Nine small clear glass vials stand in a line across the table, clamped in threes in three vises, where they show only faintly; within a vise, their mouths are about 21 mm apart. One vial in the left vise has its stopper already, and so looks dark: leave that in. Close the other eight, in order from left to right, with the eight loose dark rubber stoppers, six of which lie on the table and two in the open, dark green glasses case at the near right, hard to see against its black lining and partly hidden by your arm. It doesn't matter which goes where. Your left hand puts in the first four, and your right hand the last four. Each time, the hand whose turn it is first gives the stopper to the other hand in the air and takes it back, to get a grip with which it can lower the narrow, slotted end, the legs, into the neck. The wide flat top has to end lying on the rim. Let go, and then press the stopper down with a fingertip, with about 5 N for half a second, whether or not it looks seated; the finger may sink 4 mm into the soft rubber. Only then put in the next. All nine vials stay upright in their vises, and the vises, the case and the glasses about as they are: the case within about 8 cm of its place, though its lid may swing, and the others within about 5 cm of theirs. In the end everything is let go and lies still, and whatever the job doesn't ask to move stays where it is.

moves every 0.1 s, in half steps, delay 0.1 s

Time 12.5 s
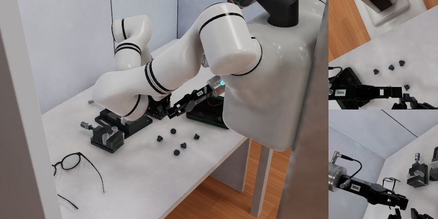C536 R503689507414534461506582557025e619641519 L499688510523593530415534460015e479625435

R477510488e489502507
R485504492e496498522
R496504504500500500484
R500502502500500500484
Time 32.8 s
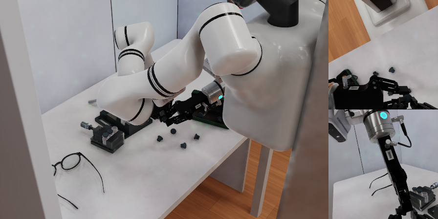C536 R501695510415533460462512592023e617640527 L500693510523593530415534459016e482627435

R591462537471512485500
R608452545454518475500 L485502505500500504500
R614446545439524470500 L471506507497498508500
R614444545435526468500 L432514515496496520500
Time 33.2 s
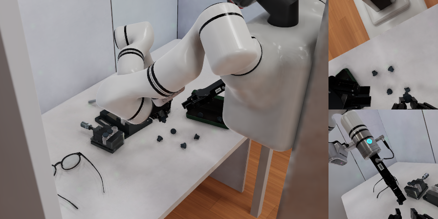C536 R519685517415533460476543587023e631631530 L498693510521593530415532459016e481626436

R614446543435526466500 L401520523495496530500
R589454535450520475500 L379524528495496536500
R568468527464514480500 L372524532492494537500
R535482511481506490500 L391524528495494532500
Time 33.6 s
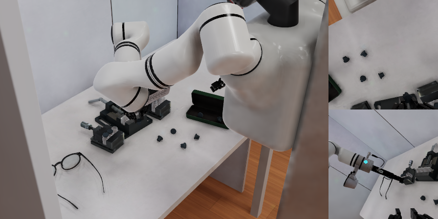C536 R538675524415534460502578563023e645617533 L477698515500597526412512454016e480622441

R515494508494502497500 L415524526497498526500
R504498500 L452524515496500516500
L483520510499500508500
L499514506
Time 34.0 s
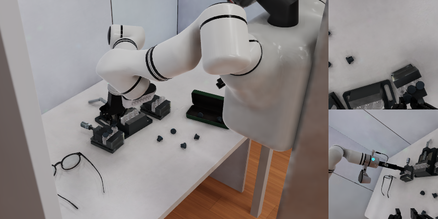C536 R541673525415534459505581558023e647614534 L461703518484596523412496452016e480620448

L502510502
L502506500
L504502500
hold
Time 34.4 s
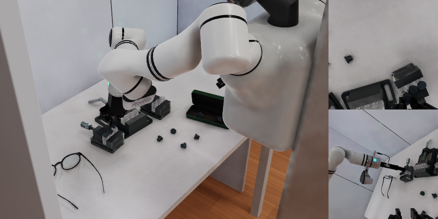C536 R541673526415534460505581558023e647614534 L461704519483596523412496452016e481620448

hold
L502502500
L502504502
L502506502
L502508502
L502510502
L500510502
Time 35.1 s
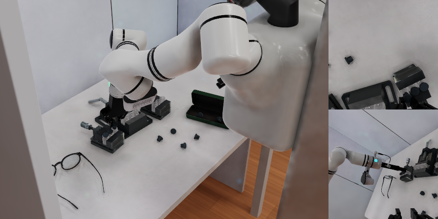C536 R541673525415534460505581558023e647614534 L462706519483596523412496452016e482620449

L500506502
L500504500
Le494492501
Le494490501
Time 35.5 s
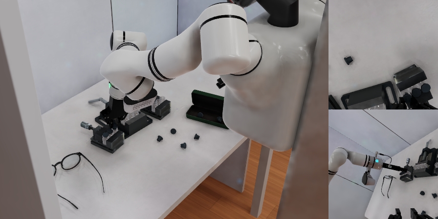C536 R541673525415534460505581558023e647614534 L462707519483596523412496452016e482621449

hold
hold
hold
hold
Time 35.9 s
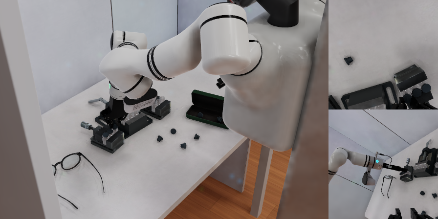C536 R541673525415534460505581558023e647614534 L462707519483596523412496452016e481620449

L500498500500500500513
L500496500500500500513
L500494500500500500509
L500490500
